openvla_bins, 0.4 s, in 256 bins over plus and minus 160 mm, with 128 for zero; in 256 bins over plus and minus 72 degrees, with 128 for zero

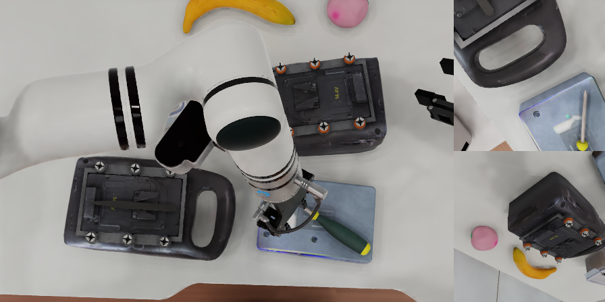R 232 -72 561, -55 -29 78, -65 74 -17, 42. L 82 80 673, 23 38 90, 57 -80 19, 33. Camera 800, -7 -27 -96

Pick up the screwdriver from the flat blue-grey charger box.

128 127 128 128 128 128 167 133 129 130 128 128 130 130
